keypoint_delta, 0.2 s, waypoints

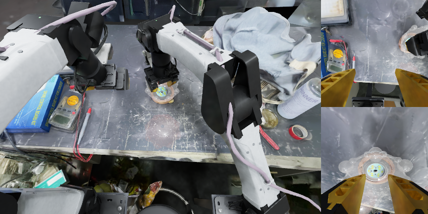R -5 523 363, 0 100 0, 92 0 39, 46. L -169 414 292, 0 96 27, 100 0 1, 84. Camera 571, -2 89 46, 100 2 0

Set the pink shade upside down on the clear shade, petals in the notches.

R505466490490500512498500516 L500500500505500500496500500
